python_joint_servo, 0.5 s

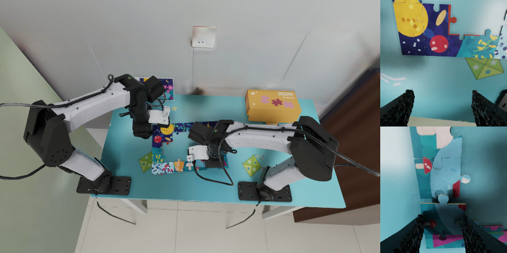R joints 63 84 46 -50 1 -33, 106 -105 29, 2 3 -100, 100 9 3, 44. L joints -38 85 66 -71 0 43, 195 157 109, -1 1 -100, -99 -14 1, 66. Camera -195 -25 826, 50 1 -87, 4 -100 1
right.servo_j([1.100, 1.462, 0.803, -0.871, 0.009, -0.574])
right.gripper.move(0.044)
left.servo_j([-0.669, 1.491, 1.160, -1.243, 0.001, 0.752])
left.gripper.move(0.066)

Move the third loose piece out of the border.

right.servo_j([1.107, 1.464, 0.791, -0.854, 0.009, -0.580])
right.gripper.move(0.031)
